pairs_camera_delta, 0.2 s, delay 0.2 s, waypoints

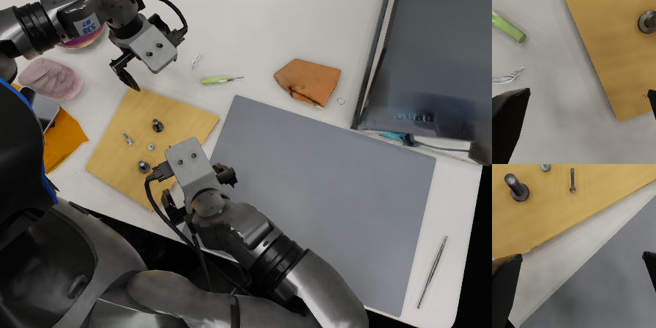R -86 27 692, -32 -28 90, 88 -45 18, 80. L -159 -161 748, 21 46 86, -71 67 -19, 79. Camera 749, 0 -29 -96

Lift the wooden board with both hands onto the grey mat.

R: position x=-25 y=+4 z=-2 rotation rx=-1.2 ry=+0.7 rz=-1.3 grip=+1 | L: position x=-17 y=+5 z=-4 rotation rx=+0.0 ry=+2.5 rz=+10.2 grip=+1
